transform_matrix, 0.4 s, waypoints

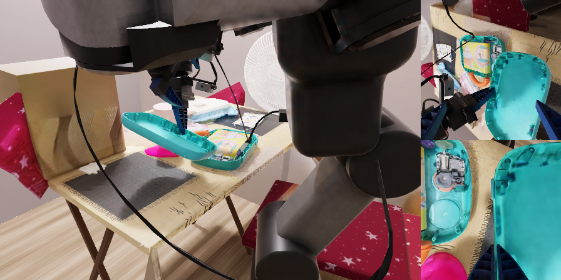R 309 -194 121, -16 33 -93, 23 93 29, 3. L 254 -21 303, -25 -58 -78, 20 75 -63, 102. Camera 109 638 459, 13 -91 -40, -99 -14 0
right matrix: -0.961 0.226 -0.161 0.309 0.163 0.928 0.334 -0.194 0.226 0.295 -0.929 0.121; gripper: 0.003
left matrix: -0.948 0.197 -0.249 0.254 0.309 0.754 -0.580 -0.021 0.074 -0.627 -0.776 0.303; gripper: 0.102

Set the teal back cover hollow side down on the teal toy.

right matrix: -0.984 -0.082 -0.159 0.313 -0.124 0.954 0.274 -0.201 0.129 0.289 -0.949 0.138; gripper: 0.000
left matrix: -0.948 0.198 -0.249 0.254 0.310 0.753 -0.580 -0.021 0.073 -0.627 -0.776 0.303
